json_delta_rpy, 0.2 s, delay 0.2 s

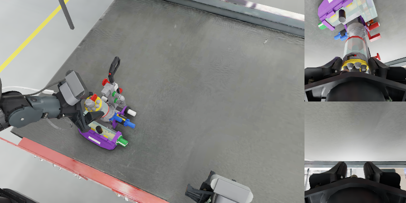R 282 -329 179, 82 -3 -57, 3 100 0, 32. L 365 82 184, 60 -35 -72, 60 79 12, 52. Camera 131 -195 760, 46 17 -87, 35 -94 0

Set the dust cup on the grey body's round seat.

{"right": {"grip": 0.39}, "left": {"position": {"x": 0.1, "y": -0.5, "z": -0.6}, "grip": 0.13}}
